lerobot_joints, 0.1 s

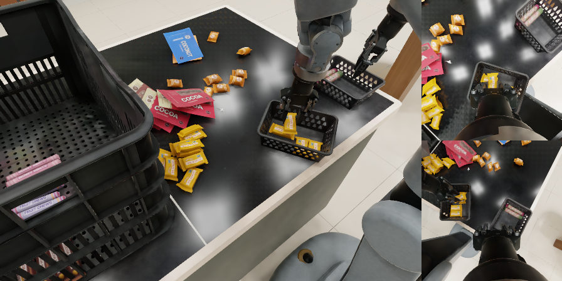R joints 72 38 -122 130 136 -39 31, 344 -204 137, 17 11 -98, 50 -87 -1, 43. L joints -55 -85 117 -110 -154 25 -19, 363 23 55, 6 -6 -100, -68 -74 0, 33. Camera 51 535 626, 52 -39 -76, -60 -80 0
{"right_j1.pos": 71.6, "right_j2.pos": 37.8, "right_j3.pos": -122.2, "right_j4.pos": 130.3, "right_j5.pos": 135.8, "right_j6.pos": -38.9, "right_j7.pos": 30.7, "right_grip.pos": 43, "left_j1.pos": -54.6, "left_j2.pos": -84.7, "left_j3.pos": 117.3, "left_j4.pos": -110.1, "left_j5.pos": -154.2, "left_j6.pos": 25.2, "left_j7.pos": -19.3, "left_grip.pos": 33}

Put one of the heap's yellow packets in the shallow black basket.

{"right_j1.pos": 71.6, "right_j2.pos": 37.8, "right_j3.pos": -122.2, "right_j4.pos": 130.3, "right_j5.pos": 135.8, "right_j6.pos": -38.9, "right_j7.pos": 30.7, "right_grip.pos": 43, "left_j1.pos": -49.2, "left_j2.pos": -80.9, "left_j3.pos": 113.5, "left_j4.pos": -109.6, "left_j5.pos": -153.5, "left_j6.pos": 24.1, "left_j7.pos": -26.0, "left_grip.pos": 20}
